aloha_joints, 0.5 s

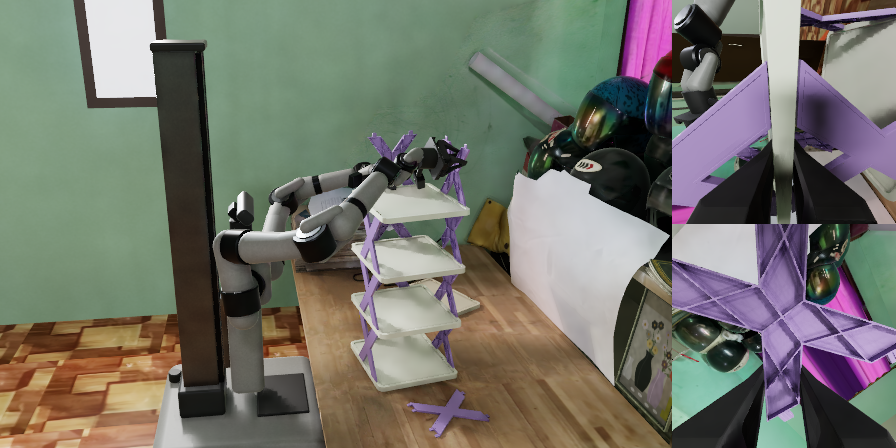R joints -98 37 -48 -89 -46 -4 -42, 631 -8 648, 96 26 -10, -15 80 58, 31. L joints 39 130 76 -83 70 -68 -51, 480 147 516, 18 -97 -18, -3 18 -98, 15. Torso joints 48. Base. Camera 71 -1648 1079, 12 93 -34, 99 -13 0
[0.675, 2.264, 1.332, -1.456, 1.217, -1.189, -0.896, 0.17, -1.719, 0.652, -0.840, -1.552, -0.798, -0.067, -0.739, 0.35, 0.048, 0.000, 0.000, 0.000]

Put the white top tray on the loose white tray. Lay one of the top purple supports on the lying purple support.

[0.675, 2.266, 1.332, -1.455, 1.217, -1.188, -0.893, 0.00, -1.754, 0.594, -0.771, -1.431, -0.797, -0.158, -0.748, 0.00, 0.048, 0.000, 0.000, 0.000]
